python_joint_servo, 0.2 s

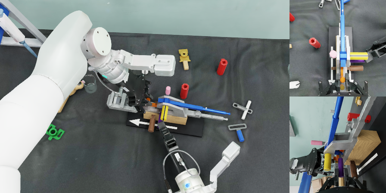R joints 18 24 -66 -88 117 -29 7, 490 25 78, 89 46 -9, -2 -16 -99, 11. L joints -86 15 122 -35 -61 0 -68, 557 71 102, -5 -51 -86, -100 9 0, 11. Camera 141 45 955, 45 4 -89, 8 -100 0
right.servo_j([0.317, 0.425, -1.151, -1.533, 2.046, -0.514, 0.130])
right.gripper.move(0.011)
left.servo_j([-1.505, 0.254, 2.125, -0.611, -1.064, -0.006, -1.186])
left.gripper.move(0.011)

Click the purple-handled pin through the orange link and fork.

right.servo_j([0.326, 0.419, -1.147, -1.519, 2.051, -0.507, 0.131])
right.gripper.move(0.000)
left.gripper.move(0.000)
